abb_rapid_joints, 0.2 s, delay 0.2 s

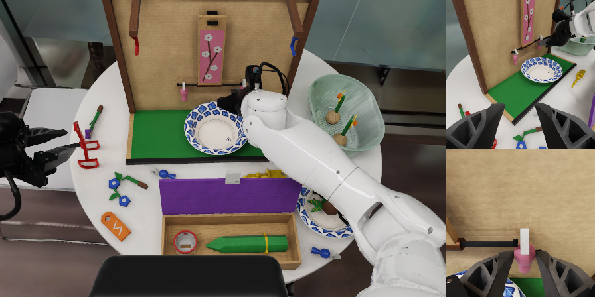R joints -44 -59 33 -82 74 24 -42, 639 -137 126, 86 0 -50, 0 -100 1, 19. L joints 121 -32 -122 -123 -49 36 -33, 401 231 254, 64 -61 -47, -69 -72 0, 30. Camera 3 -3 847, 53 -8 -84, -6 -100 6
T_ROB_R: MoveAbsJ [-43.6,-58.7,32.6,-81.5,73.7,23.9,-42.4], vmax, fine, tool0;
T_ROB_R: g_MoveTo 18.8;
T_ROB_L: MoveAbsJ [121.3,-31.8,-122.2,-123.1,-48.9,36.5,-32.7], vmax, fine, tool0;
T_ROB_L: g_MoveTo 29.7;

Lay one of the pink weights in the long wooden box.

T_ROB_R: MoveAbsJ [-43.8,-57.1,33.0,-81.8,73.9,23.9,-41.0], vmax, fine, tool0;
T_ROB_R: g_MoveTo 0.0;
T_ROB_L: g_MoveTo 30.0;
